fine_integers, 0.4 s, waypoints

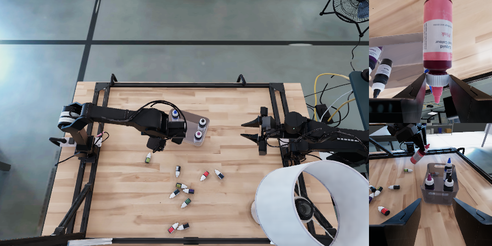R 45 -210 189, 17 93 -34, 98 -18 0, 37. L 69 111 163, 43 -8 -90, 38 92 10, 27. Camera -293 31 1006, 41 0 -91, 0 -100 0
4505,-21031,18901,-16121,-13440,-11309,3721,6884,11095,16308,5501,26299,142,2672

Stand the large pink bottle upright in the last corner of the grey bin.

4505,-21029,18920,-16115,-13425,-11312,3758,10457,9215,18321,4448,21430,-1887,1356
